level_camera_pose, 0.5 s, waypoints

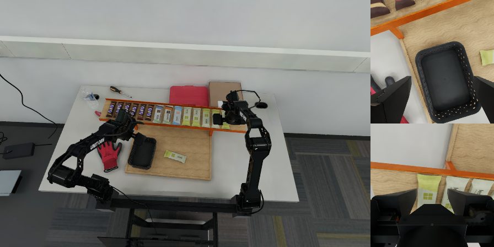R 266 1001 588, -4 98 20, -100 -4 -4, 56. L -255 961 482, 18 91 38, 90 0 -43, 64. Camera 1213, 2 86 50, 100 -3 0
R567750397496598520400496496056 L436740371518591538590500457064

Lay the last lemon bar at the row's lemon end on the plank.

R529758376473593525418492443064 L436740371518591538590500457065
